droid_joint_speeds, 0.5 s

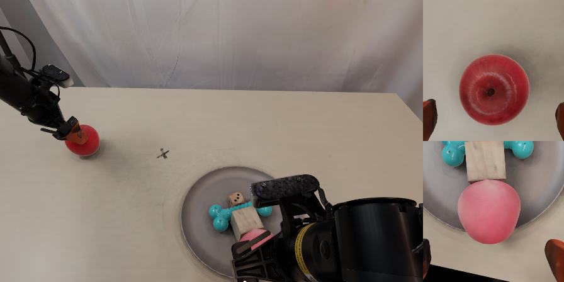R joints 75 72 -35 -21 49 75, 119 -116 122, 32 7 -95, 21 -98 0, 100. L joints 20 113 -75 -21 46 63, 417 329 96, 29 -21 -94, -61 -79 -1, 99. Camera -16 -11 499, 70 -1 -71, 1 -100 2

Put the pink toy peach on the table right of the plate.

[0.00, 0.00, 0.00, 0.00, 0.00, 0.00, 0.00, 0.01, -0.05, -0.04, 0.02, 0.09, -0.02, 0.00]
